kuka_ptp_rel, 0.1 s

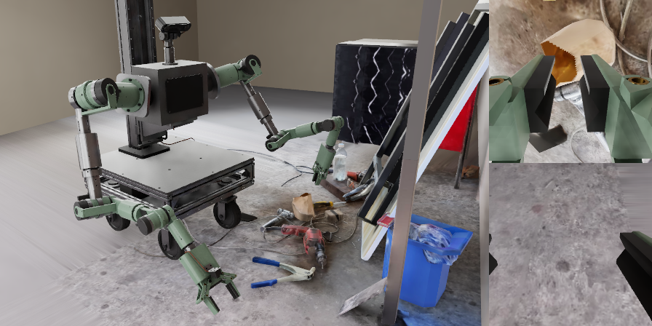R joints 108 -87 -68 -81 13 52 -8, 735 -434 200, 74 0 -67, -1 -100 -1, 75. L joints 61 82 -104 -82 -14 128 -64, 443 573 200, -28 -1 -96, 83 -50 -24, 17. Torso joints 46. Base. Camera 1433 -1212 1028, -59 73 -34, 77 63 0

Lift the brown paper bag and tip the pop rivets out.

L: PTP_REL {A1 -0.29, A2 -0.86, A3 -0.42, A4 4.05, A5 -2.00, A6 -0.51, A7 -3.38}
L: GRIP(17.8)
